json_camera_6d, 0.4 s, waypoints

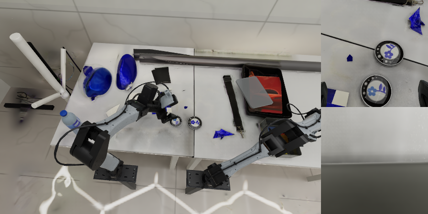R 666 170 938, 1 50 86, -6 86 -50, 72. L 61 9 890, 79 10 61, 27 84 -48, 93. Camera 931, 0 -50 -87
{"right": {"position": [0.666, 0.170, 0.938], "rotation": [0.998, 0.052, -0.037, -0.063, 0.863, -0.502], "gripper": 0.072}, "left": {"position": [0.061, 0.009, 0.890], "rotation": [0.556, -0.538, -0.633, 0.266, 0.837, -0.478], "gripper": 0.093}}

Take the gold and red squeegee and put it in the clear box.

{"right": {"position": [0.668, 0.168, 0.937], "rotation": [0.998, 0.052, -0.037, -0.063, 0.864, -0.499], "gripper": 0.088}, "left": {"position": [0.061, 0.009, 0.890], "rotation": [0.556, -0.538, -0.633, 0.266, 0.837, -0.478], "gripper": 0.093}}
